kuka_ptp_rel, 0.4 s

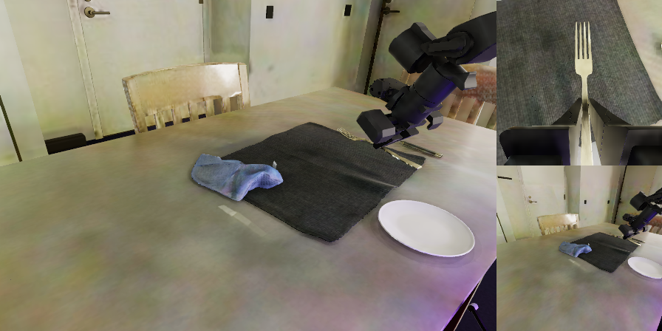R joints -12 119 81 -23 -1 -1, 481 -99 63, 47 -9 -88, -18 -98 0, 6. Camera 194 512 331, 66 -58 -47, -64 -77 3

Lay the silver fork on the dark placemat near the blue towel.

PTP_REL {A1 2.64, A2 0.32, A3 0.64, A4 -0.34, A5 0.39, A6 1.16}
GRIP(0.0)
